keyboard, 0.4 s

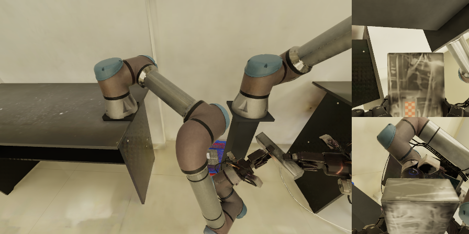R 406 477 344, -83 37 42, -50 -82 -26, 87. L 390 474 387, 81 -56 20, -49 -82 -29, 72. Camera 1115, -2 59 81, 100 3 0

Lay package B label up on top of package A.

R> a1 f1 x41 L> x40
